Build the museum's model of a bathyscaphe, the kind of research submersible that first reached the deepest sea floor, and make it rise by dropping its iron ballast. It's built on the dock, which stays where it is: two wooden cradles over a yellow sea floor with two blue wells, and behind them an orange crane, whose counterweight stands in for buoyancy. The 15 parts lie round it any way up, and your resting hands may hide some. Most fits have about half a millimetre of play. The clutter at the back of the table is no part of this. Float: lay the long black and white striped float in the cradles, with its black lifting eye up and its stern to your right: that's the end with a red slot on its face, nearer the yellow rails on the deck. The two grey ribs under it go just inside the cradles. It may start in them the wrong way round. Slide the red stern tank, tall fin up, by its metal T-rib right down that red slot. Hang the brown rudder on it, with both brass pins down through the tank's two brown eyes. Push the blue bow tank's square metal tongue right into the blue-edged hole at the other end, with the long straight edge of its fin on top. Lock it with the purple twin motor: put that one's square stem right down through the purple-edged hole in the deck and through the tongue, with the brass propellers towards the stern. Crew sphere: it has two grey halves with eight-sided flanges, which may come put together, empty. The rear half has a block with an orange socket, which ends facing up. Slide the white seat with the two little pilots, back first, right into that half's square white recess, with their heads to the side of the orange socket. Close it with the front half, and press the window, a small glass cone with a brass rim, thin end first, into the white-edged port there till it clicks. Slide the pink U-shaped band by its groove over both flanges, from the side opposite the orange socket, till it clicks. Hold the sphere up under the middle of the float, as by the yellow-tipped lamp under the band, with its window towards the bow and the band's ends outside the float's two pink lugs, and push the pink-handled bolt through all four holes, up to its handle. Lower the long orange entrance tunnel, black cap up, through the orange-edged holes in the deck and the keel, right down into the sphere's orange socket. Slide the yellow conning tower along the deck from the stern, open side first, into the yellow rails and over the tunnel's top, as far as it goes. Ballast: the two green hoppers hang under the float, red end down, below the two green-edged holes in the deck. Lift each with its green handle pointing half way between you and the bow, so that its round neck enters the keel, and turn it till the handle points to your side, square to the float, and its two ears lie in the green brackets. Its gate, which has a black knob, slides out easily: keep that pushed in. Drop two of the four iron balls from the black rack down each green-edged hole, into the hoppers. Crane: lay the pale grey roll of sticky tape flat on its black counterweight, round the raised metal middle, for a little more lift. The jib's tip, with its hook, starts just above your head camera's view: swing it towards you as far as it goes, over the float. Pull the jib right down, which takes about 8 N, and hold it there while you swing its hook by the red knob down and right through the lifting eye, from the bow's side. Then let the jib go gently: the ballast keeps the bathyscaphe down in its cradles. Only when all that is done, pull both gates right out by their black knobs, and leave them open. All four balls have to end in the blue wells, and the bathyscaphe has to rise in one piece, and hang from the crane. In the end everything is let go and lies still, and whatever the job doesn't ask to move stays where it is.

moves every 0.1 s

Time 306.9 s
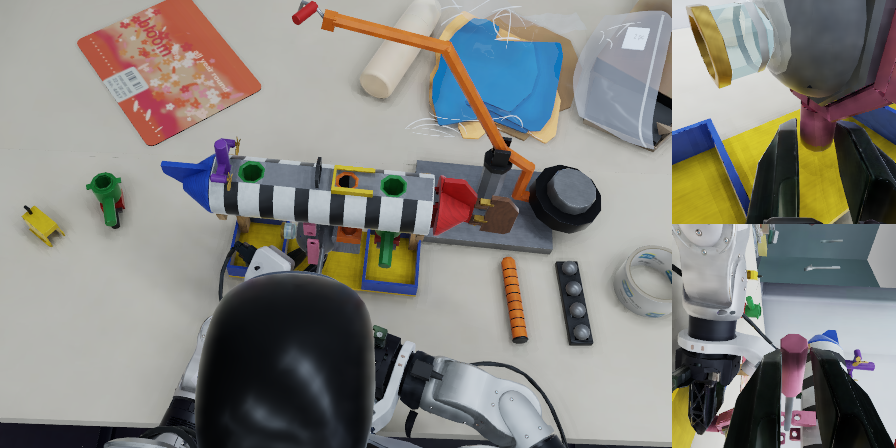C560 R496694323407505537495400501014e565693270 L500717361563512577577503437018e457707283

R489492499501498505500
R489491499501498505500
R489491499501498505500
R491493497500499504500
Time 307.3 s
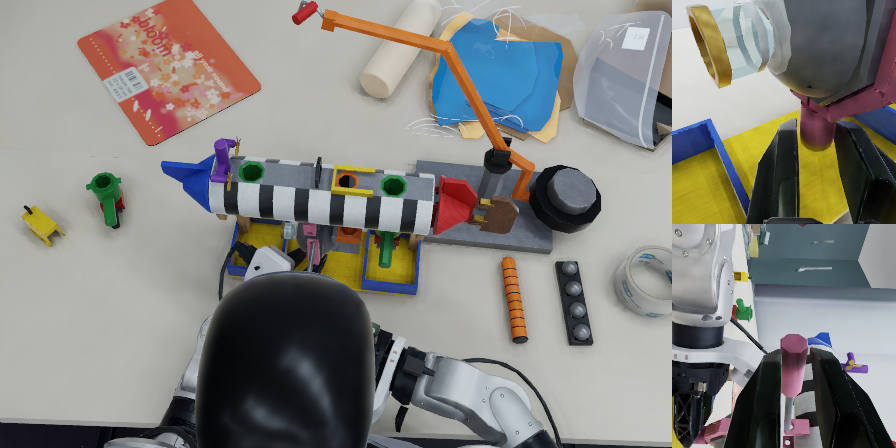C560 R493692324407501537499400500014e563694271 L500717361563512577577503437018e457707283

R494495497500499503500
R495495496
R495495495501498503500
R495495495501498503500
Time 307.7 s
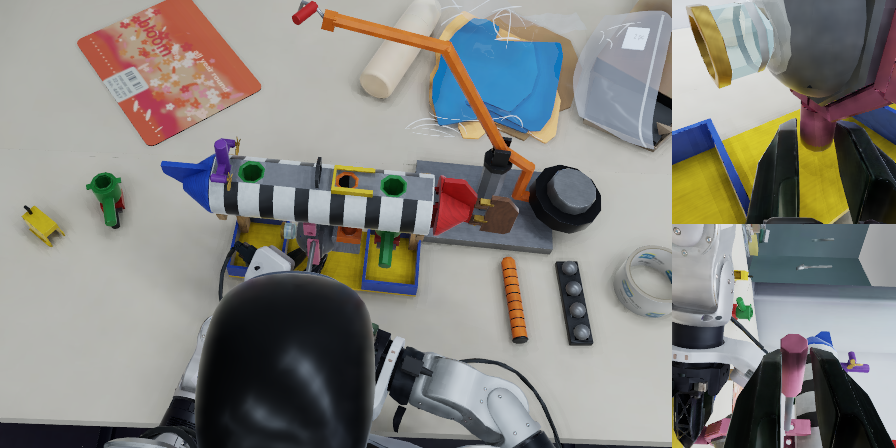C560 R493692324407501538499400500014e563695271 L500717361563512577577503437018e457707283

R495495495500498503500
R497496497
R498496498
R498497499
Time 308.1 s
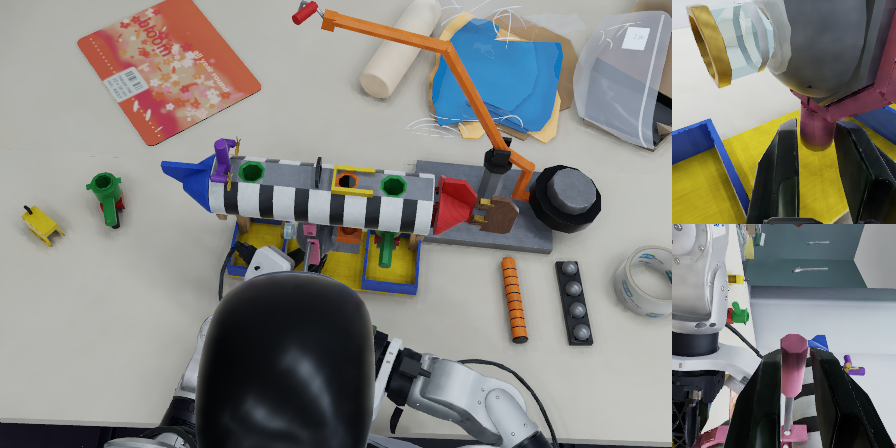C560 R492691323407499536501400500014e563695271 L500717361563512577577503437018e457707283

hold
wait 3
L499499500
L498499500
L497498500501500500490
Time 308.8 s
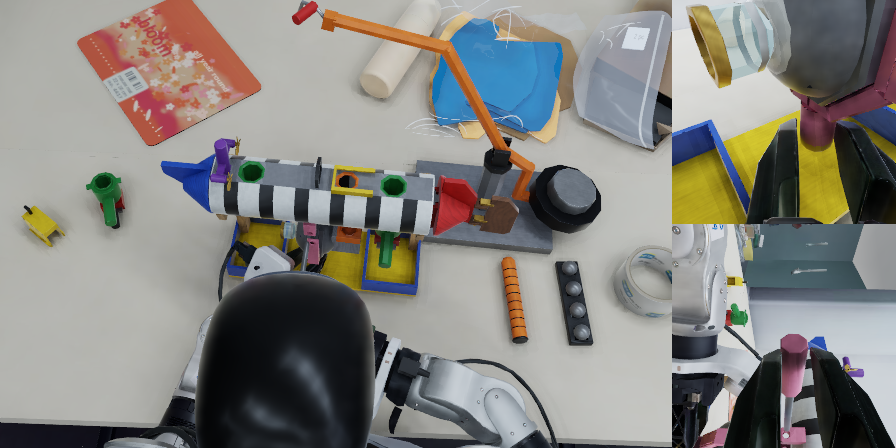C560 R491691323407499536501400500014e563695271 L500717361563512577577503437018e457707283

L497498500
L498497500
L498497500
L499497500
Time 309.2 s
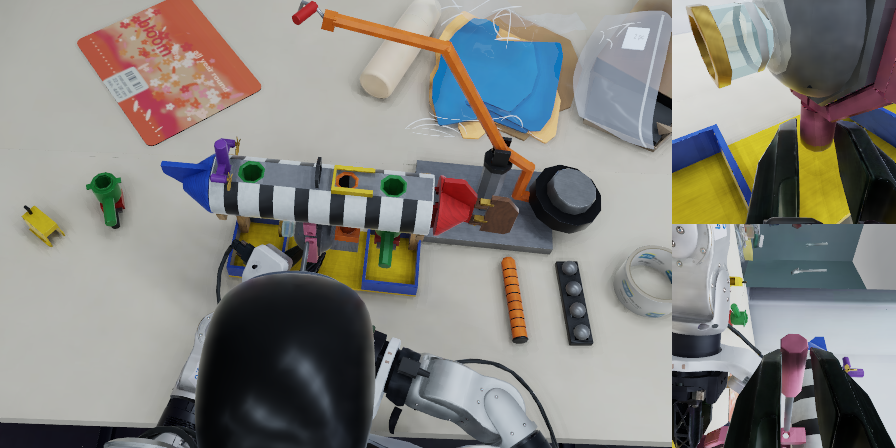C560 R491691323407499536502400500014e563695271 L500716361563511577577504436018e456707283

L499498500
L499498500
L499498500
L498497500
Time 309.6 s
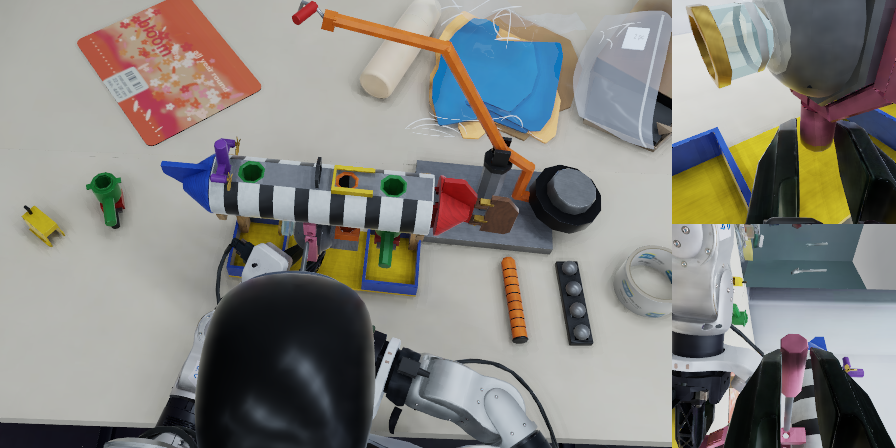C560 R491691323407499536502400500014e563695271 L500715361563511577577504436018e456707283

L498496500
L499496500
L499497499
L499497499
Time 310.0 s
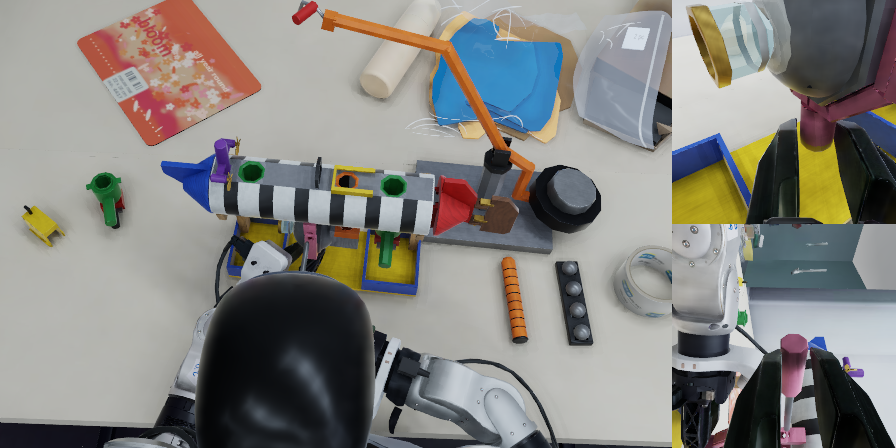C560 R491691323407499536502400500014e563695271 L500713361563511577577504436018e456707283

L499496499
L499498500
hold
hold
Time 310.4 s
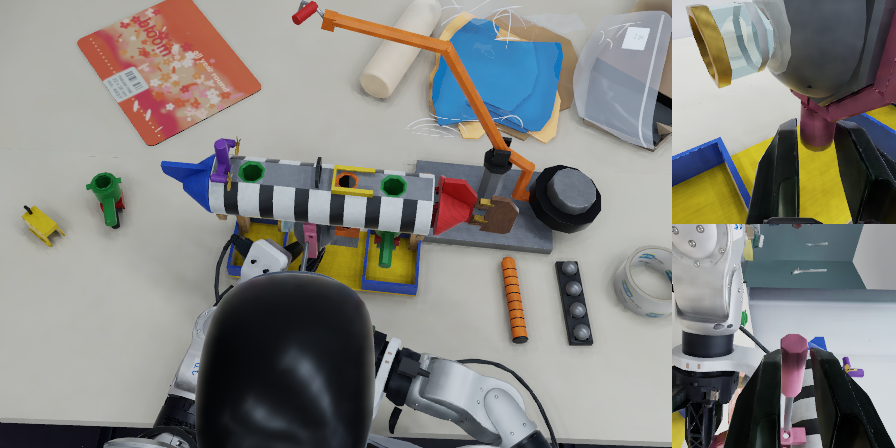C560 R491691323407498536502400500014e562695271 L499712361563511577577503436018e456707283

hold
R501500501
R501500501500501500500
R501500502
R502500503499502500500
R501500503
R501500502
hold
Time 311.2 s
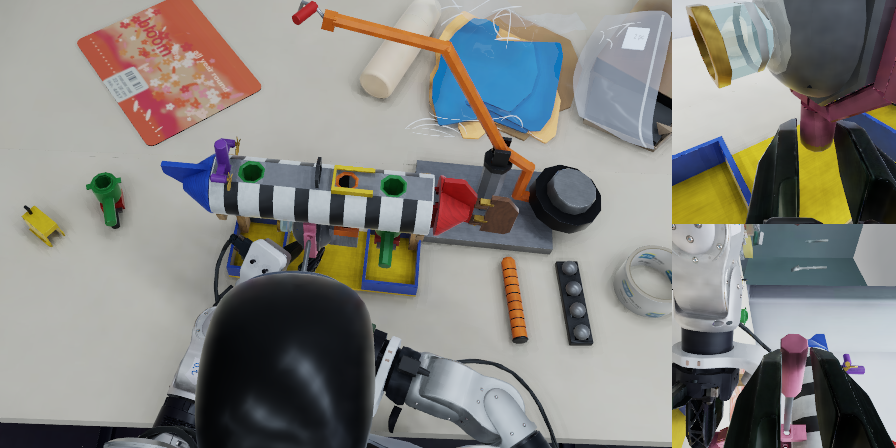C560 R492691324407499537502400501014e562695271 L499712361563511577577503436018e456707283

hold
R501500501
R500500502
R500501503
R500501504
R500501503
R500500503
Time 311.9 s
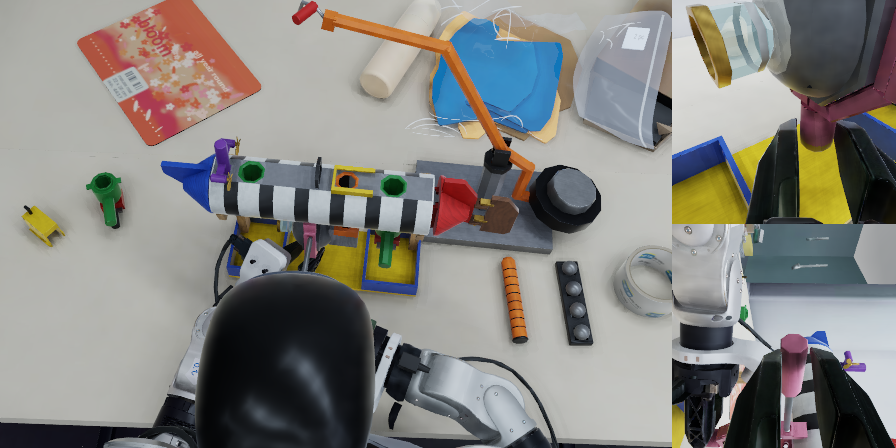C560 R492691325407499538502400501014e562695272 L499712361563511577577503436018e456707283

R500500503
R500500503
R500501503
R501501504
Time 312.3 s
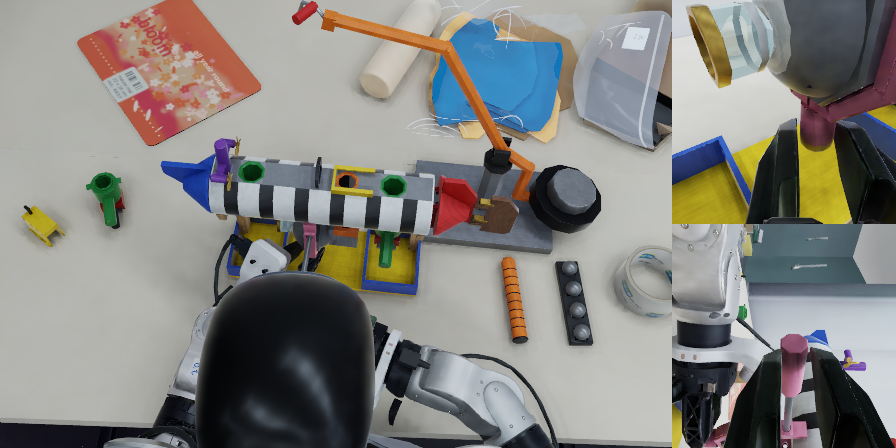C560 R492691326407498537502400500014e562695273 L499713361563511577577503436018e456707283

R501501505
R501500505
R501501504
R501501504
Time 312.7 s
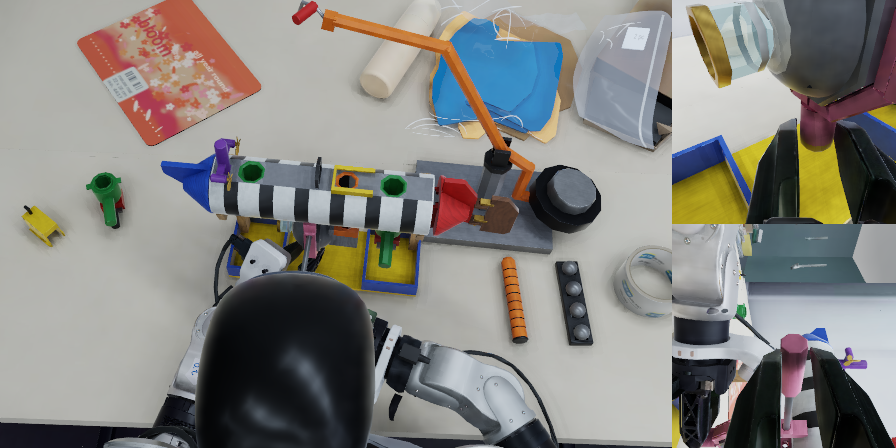C560 R492691327407498537502400501014e562695274 L499713361563511577577503436018e456707283

R501501504
R501501502
hold
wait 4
R501501504
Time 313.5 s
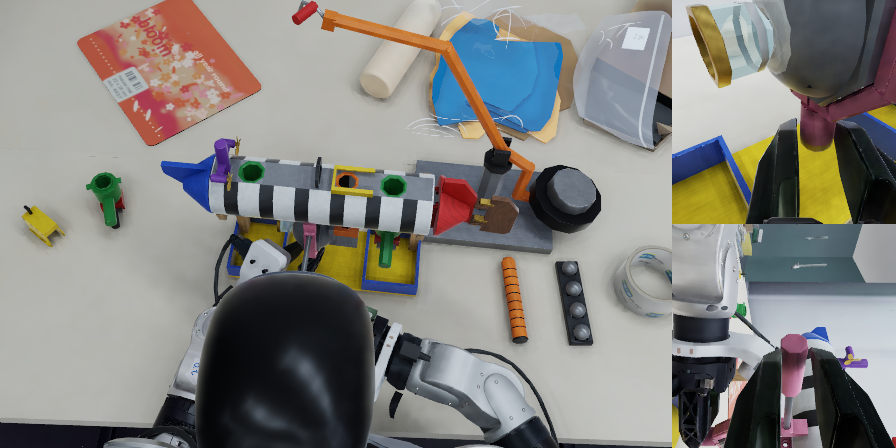C560 R492691328407498537502400501014e562695275 L499713361563511577577503436018e456707283

R501501507
R501500508500501500500
R501500507
R501500508
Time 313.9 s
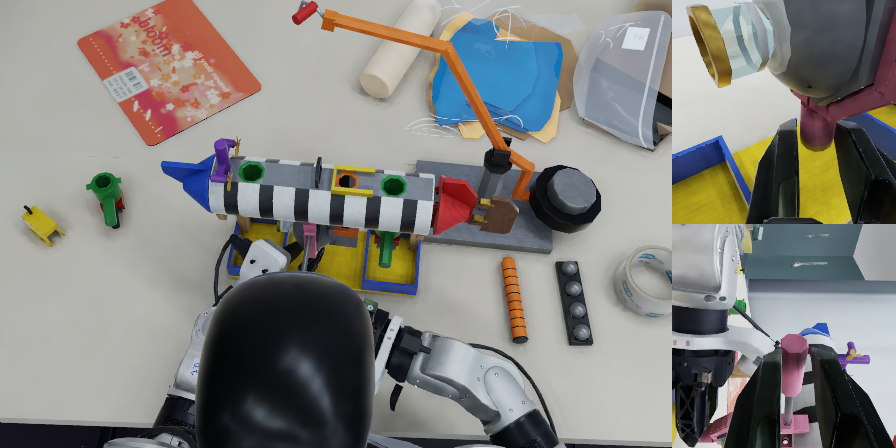C560 R492691330407498538502400500014e562695277 L499713361563511577577503436018e456707283

R501500507
R501500507501500501500
R501500508
R501500508
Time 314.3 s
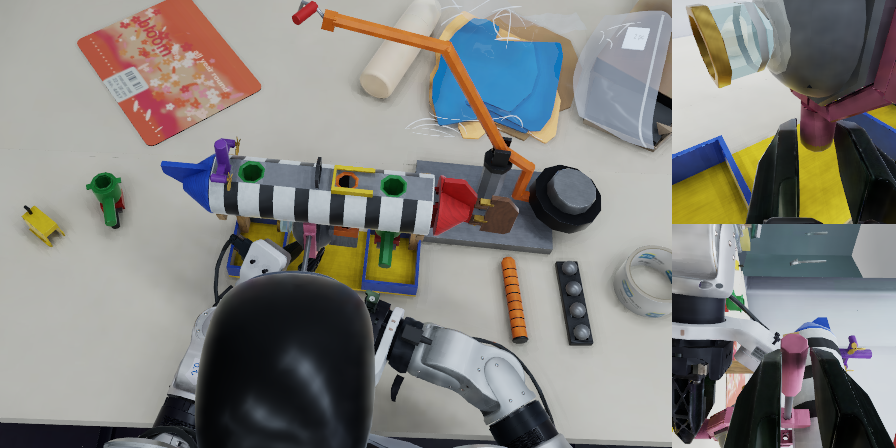C560 R493691333407498538502400500014e562695279 L499713361563511577577503436018e456707283

R500500507
R500500507
R500500507
R500500507
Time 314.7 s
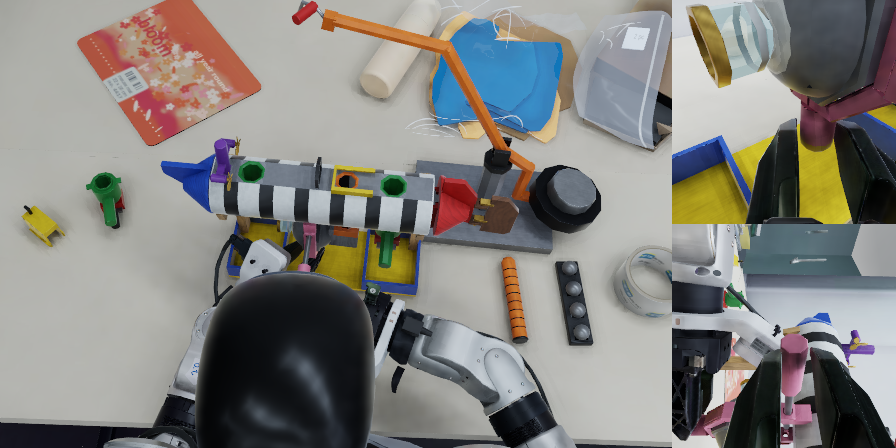C560 R493691335407498538502400499014e562695281 L499713361563511577577503436018e456707283

R500499508
R500499507
R500500507
R500500507501501500500
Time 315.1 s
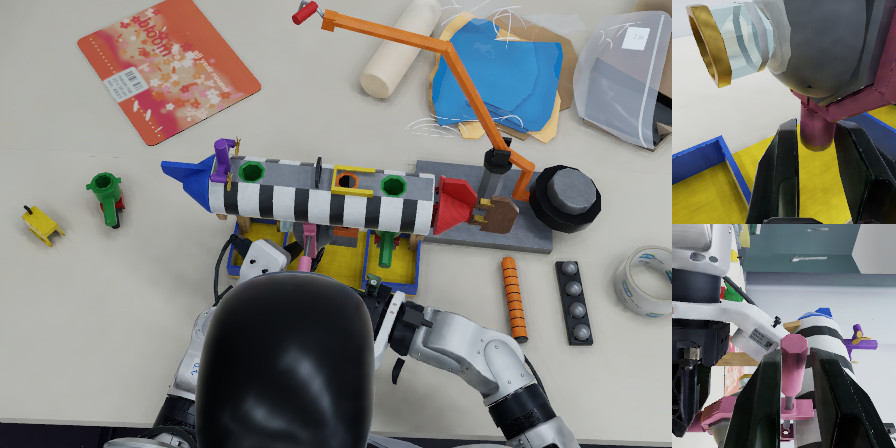C560 R493691338407497538503400499014e562695283 L499713361563511577577503436018e456707283

R500499507
R500500505
R500500503
hold
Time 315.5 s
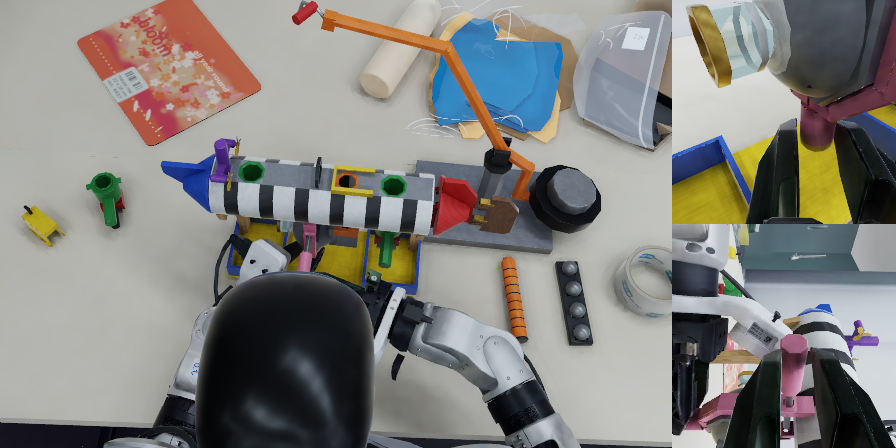C560 R493691339408497538503400499014e561695284 L499713361563511577577503436018e456707283

hold
L500500500500500501508
hold
hold
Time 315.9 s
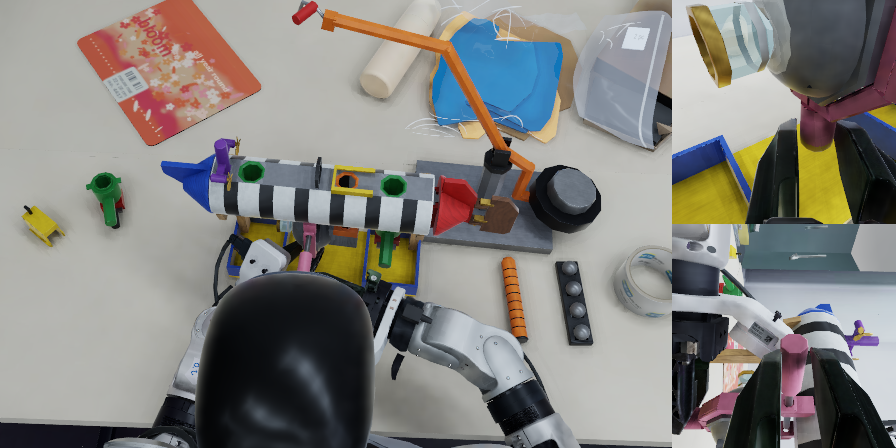C560 R493691339408497539503400499014e561695284 L499713361563511577577503436018e456707283

hold
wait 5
R500499501
R500499502
R500499503
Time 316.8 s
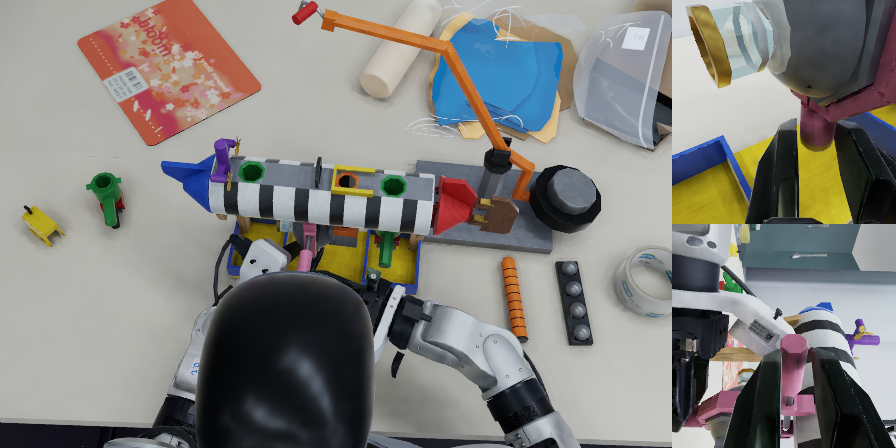C560 R493691340408498539502400498014e561695285 L499713361563512577577504437018e456707283

R501499503
R501499503
R501499503
R501499503
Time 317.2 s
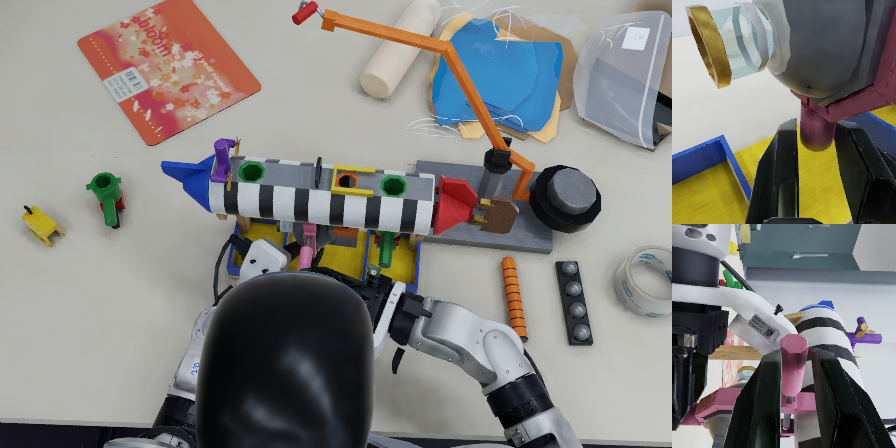C560 R494692341408498539502400498014e561695286 L499713361563512577577504437018e456707283

R501499503
R501499504
R501499504
R501499505
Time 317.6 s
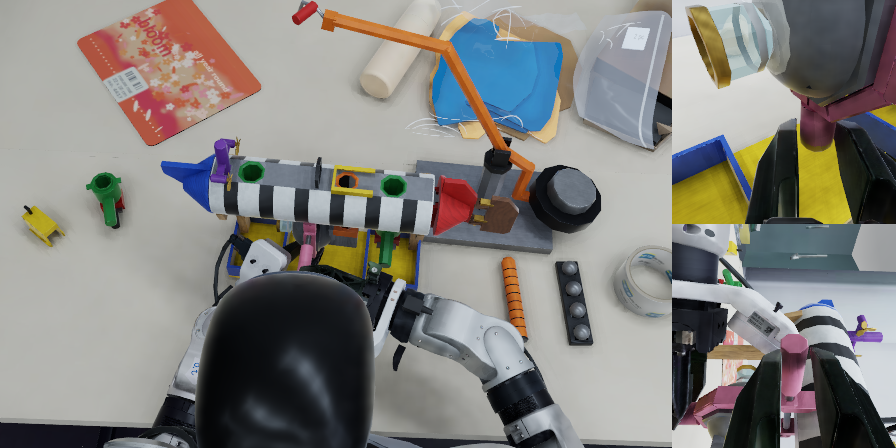C560 R494692342408498538502400498014e561694287 L499713361563512577577504437018e456707283

R501499505
R501499505499500501500
R501499505
R501499505
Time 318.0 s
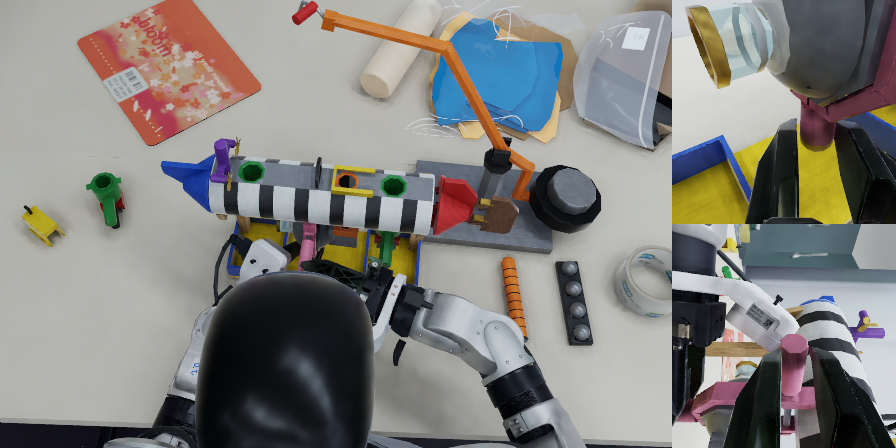C560 R494691343408498538502400499014e561694288 L499713361563512577577504437018e456707283

R501499504
R501499504
R501499503
R501499503
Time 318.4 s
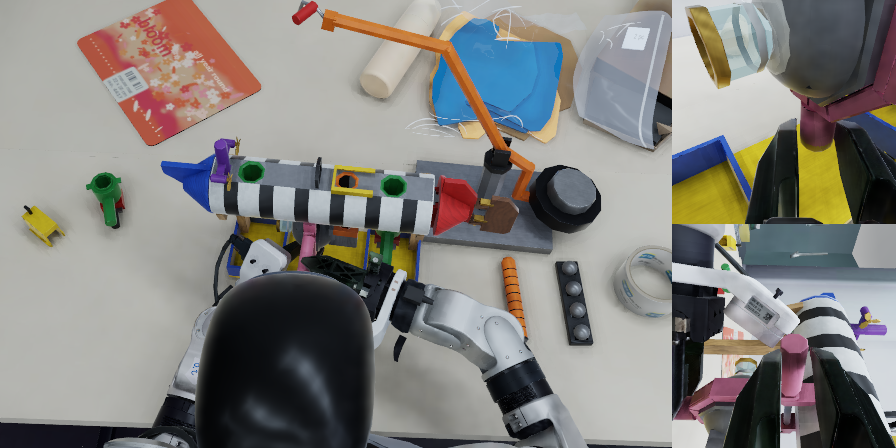C560 R494691344408498538502400499014e560694289 L499713361563512577577504437018e456707283

R501499503
R501499503
R501499502
hold
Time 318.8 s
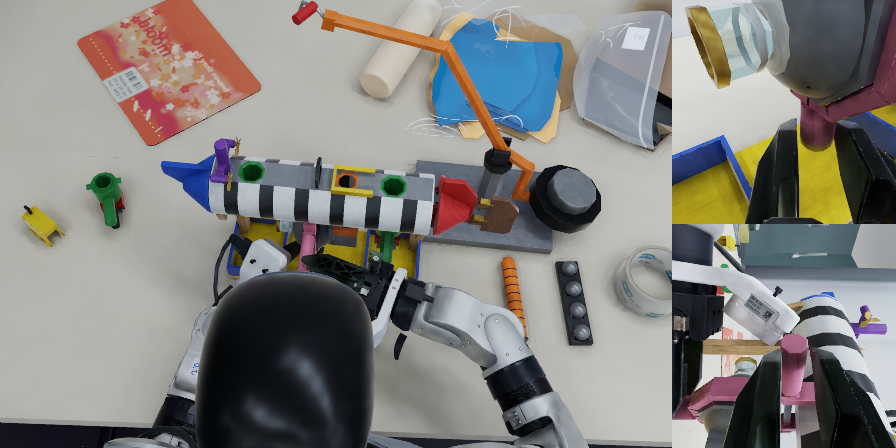C560 R494691345407497538502400499014e560694290 L499713362562512577577504437018e456707283

hold
hold
hold
R500500501500500500514
R500500501500500500513
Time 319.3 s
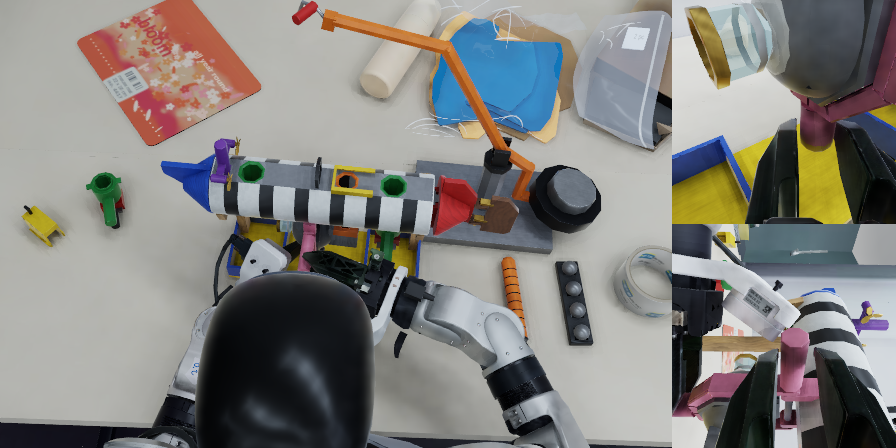C560 R495691346408498539502400499022e560693290 L499713361563512577577504437018e456707283

R500500498500499500509
R499499497
R499499497
R499500498
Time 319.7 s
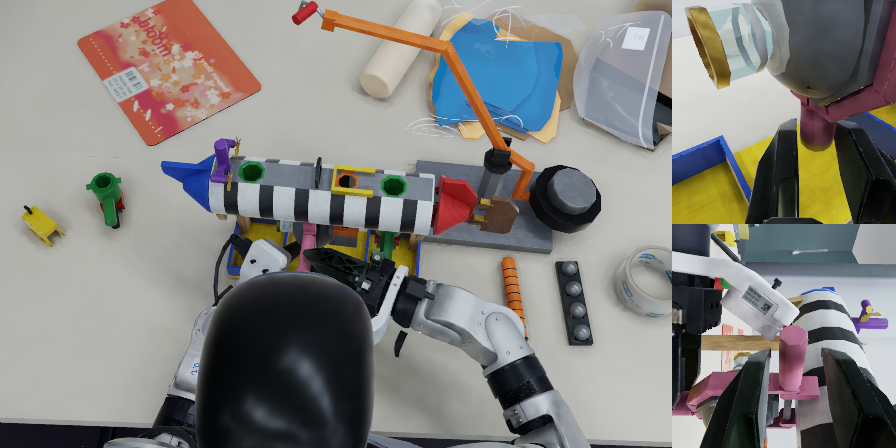C560 R495691346408497539503400499026e561693290 L499713361563512577577504437018e456707283

hold
hold
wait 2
R514501494
R527502488
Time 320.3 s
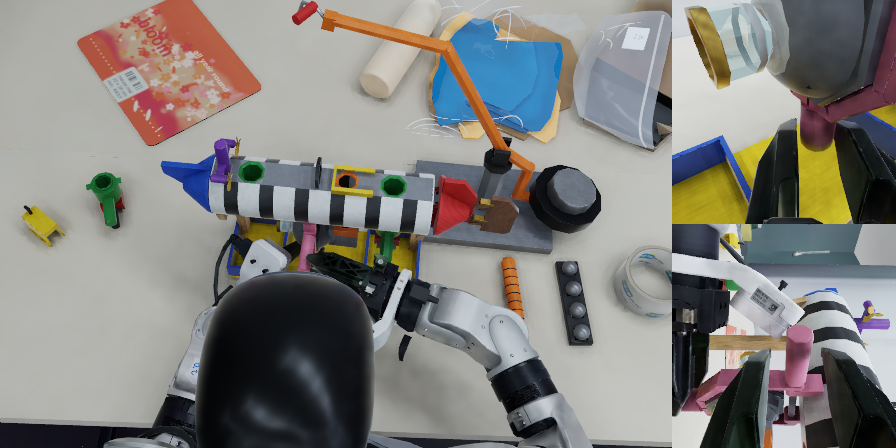C560 R497693344408499539501400501026e562693288 L499713361563512577577504437018e456707283

R523499490
R522498493498504503500
R526501494494510505500
R532505494491515506500
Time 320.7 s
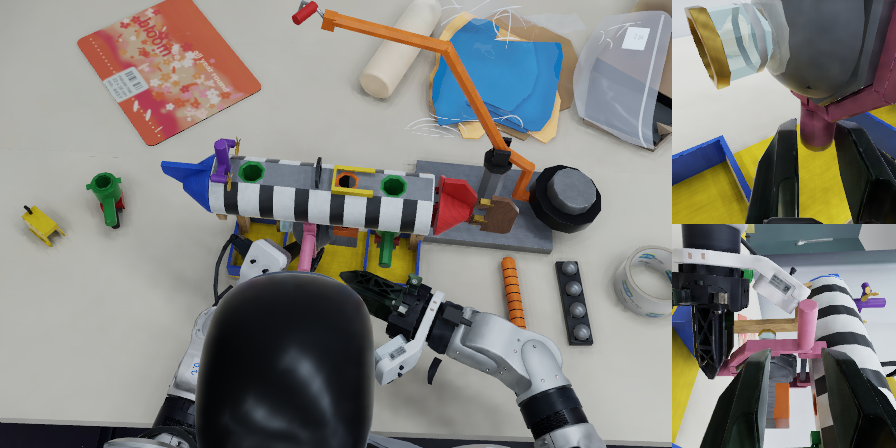C560 R506695340411499545505400507026e566691279 L499713361563512577577504437018e456707283

R532504496491517507500
R532504495490517508500
R533505492489517508500
R534506489489516509500
